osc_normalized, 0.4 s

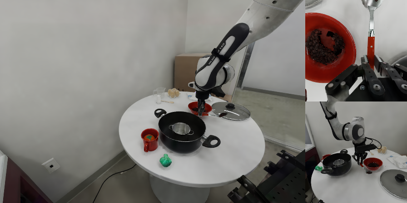R 585 -93 72, -2 -1 -100, -79 61 1, 16. Camera 137 403 501, 82 -33 -47, -40 -91 -7

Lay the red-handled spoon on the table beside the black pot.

[-0.201, -0.011, -0.125, 0.000, 0.000, 0.000, 1.00]
